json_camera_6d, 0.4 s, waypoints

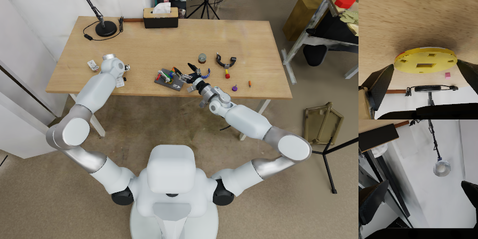R 10 -281 986, -62 -73 28, -72 39 -58, 99. L -359 -294 1130, -21 -24 95, -95 26 -14, 86. Camera 877, 1 -48 -88
{"right": {"position": [0.010, -0.281, 0.986], "rotation": [-0.311, 0.559, 0.769, -0.718, 0.392, -0.575], "gripper": 0.099}, "left": {"position": [-0.359, -0.294, 1.130], "rotation": [0.217, 0.935, 0.280, -0.954, 0.264, -0.143], "gripper": 0.086}}

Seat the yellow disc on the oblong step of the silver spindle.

{"right": {"position": [-0.001, -0.299, 0.975], "rotation": [-0.037, 0.262, 0.964, -0.726, 0.655, -0.206], "gripper": 0.099}, "left": {"position": [-0.296, -0.320, 1.076], "rotation": [0.530, 0.845, 0.075, -0.848, 0.527, 0.055], "gripper": 0.074}}
